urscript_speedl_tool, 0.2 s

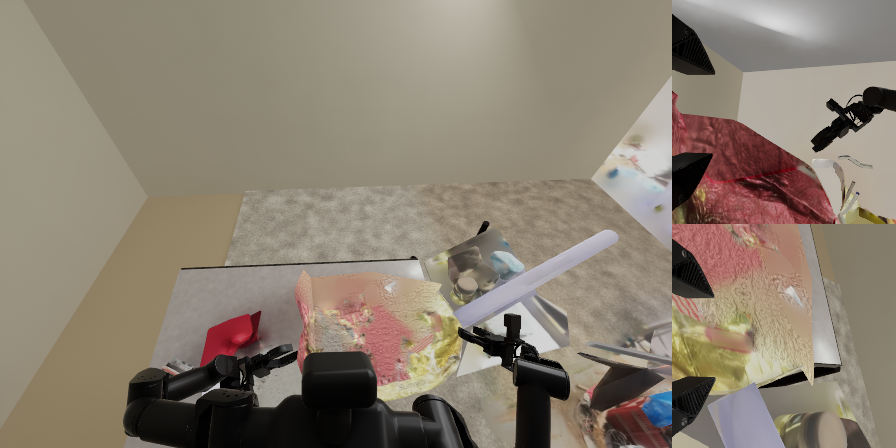R 500 1095 477, -35 64 68, 93 33 17, 71. L -166 1099 402, 92 -19 33, 19 98 3, 70. Camera 1268, -1 72 70, 100 1 0

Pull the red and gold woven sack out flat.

speedl(in_tool([0.000, 0.000, 0.000, 0.00, 0.00, 0.00]), a=5) # right
rq_move(82) # right
speedl(in_tool([0.000, 0.000, 0.000, 0.00, 0.00, 0.00]), a=5) # left
rq_move(81) # left
